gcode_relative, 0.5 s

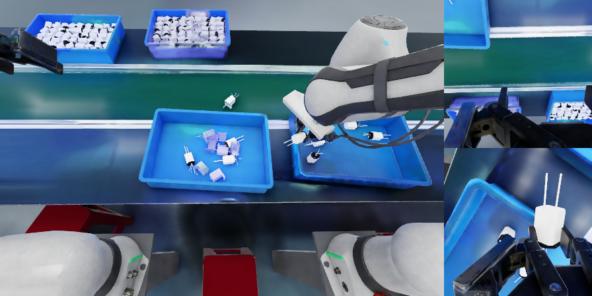R 352 -223 128, -5 1 -100, 86 50 -4, 31. L 344 399 387, 44 2 -90, -1 100 2, 88. Camera 35 52 655, 46 -2 -89, -1 -100 2

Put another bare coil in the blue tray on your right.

T1 G91 G1 X4.5 Y-106.1 Z-29.7 A0.0 B-0.2 C0.1 S0.0
T2 G91 G1 X0.0 Y0.0 Z0.0 A0.0 B0.0 C0.0 S87.8
